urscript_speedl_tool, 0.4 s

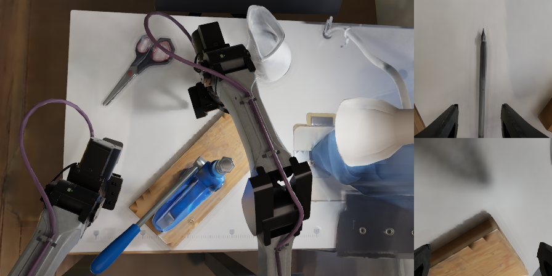R 171 939 224, 23 97 0, 93 -22 29, 89. L -100 946 44, 5 98 20, 96 1 -29, 35. Camera 1004, 13 98 14, 99 -14 0

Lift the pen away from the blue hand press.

speedl(in_tool([0.000, 0.000, 0.000, 0.00, 0.00, 0.00]), a=5) # right
rq_move(0) # right
speedl(in_tool([-0.019, -0.002, 0.079, 0.00, -0.01, 0.01]), a=5) # left
rq_move(156) # left
